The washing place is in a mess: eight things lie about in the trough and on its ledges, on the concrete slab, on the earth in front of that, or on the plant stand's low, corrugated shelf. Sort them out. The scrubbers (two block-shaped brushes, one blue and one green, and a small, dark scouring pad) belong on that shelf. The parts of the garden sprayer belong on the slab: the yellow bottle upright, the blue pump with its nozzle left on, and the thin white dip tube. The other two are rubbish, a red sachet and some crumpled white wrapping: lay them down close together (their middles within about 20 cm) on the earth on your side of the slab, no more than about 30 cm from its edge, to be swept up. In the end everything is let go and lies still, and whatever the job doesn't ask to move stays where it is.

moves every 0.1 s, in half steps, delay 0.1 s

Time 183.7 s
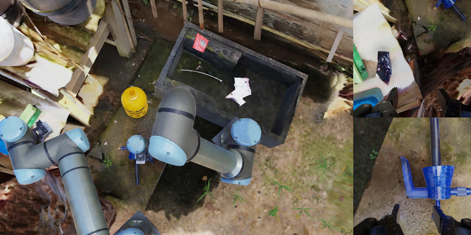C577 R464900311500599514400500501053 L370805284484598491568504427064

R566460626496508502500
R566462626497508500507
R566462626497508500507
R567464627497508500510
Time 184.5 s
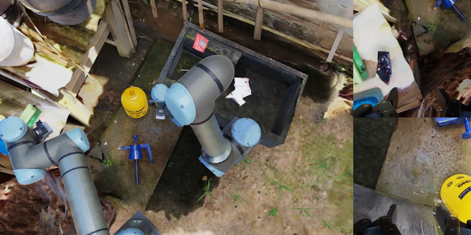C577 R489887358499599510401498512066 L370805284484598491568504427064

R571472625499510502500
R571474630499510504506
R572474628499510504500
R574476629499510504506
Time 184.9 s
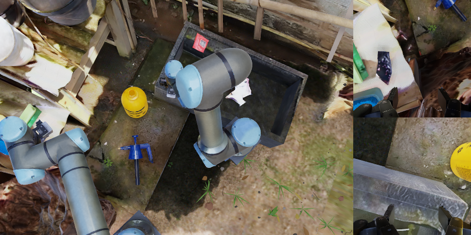C577 R502883381498600509402496518072 L370805284484598491568504427064

R572478628500512503500
R574480629502512504506
R574482629500512503500
R576484629499512504500
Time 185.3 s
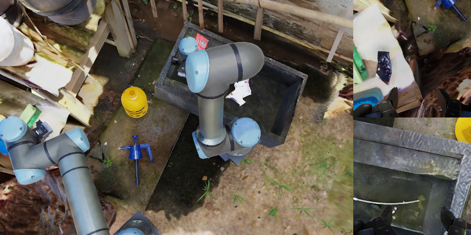C577 R515879405496599510403494525078 L370805284484598491568504427064

R575484630499512504500
R569486618499510504500
R562486608500510503500
R544490578500508503500
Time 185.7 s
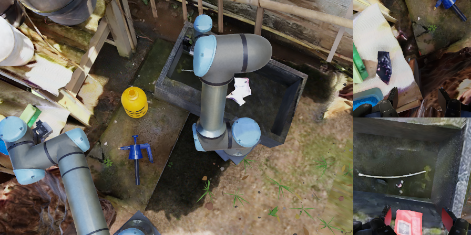C577 R528876428495599510406492532079 L370805284484598491568504427064

R533494557500506503500
R515498524
R507500510
hold
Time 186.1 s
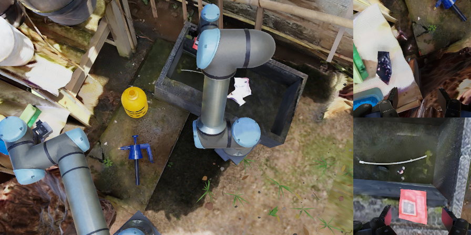C577 R532875435494599510407490535079 L370805284484598491568504427064

hold
R498514499
R498526499500500497500
R496560499
R494584501
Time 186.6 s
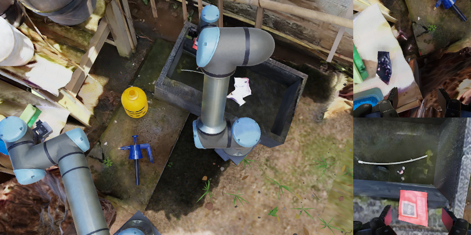C577 R532880435495599510407491535079 L370805284484598491568504427064

R494598505
R494594508
R495568506
R496546505
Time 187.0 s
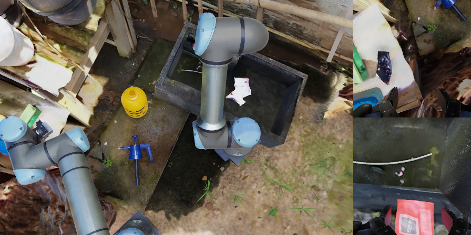C577 R531897436495599510407492535079 L370805284484598491568504427064

R499518502
R499508502
hold
hold
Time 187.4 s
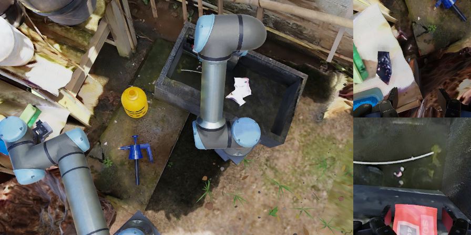C577 R531899437495599510407492535079 L370805284484598491568504427064

R500502500
R500504500
R500504500
R500504500
R500504500
hold
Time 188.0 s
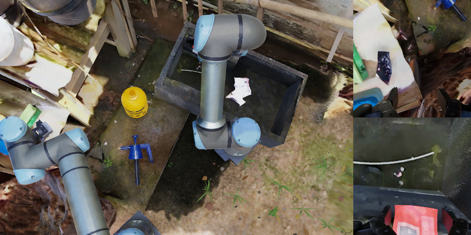C577 R531900436495599510407492535079 L370805284484598491568504427064

R500504500
R500504500
hold
R500502500
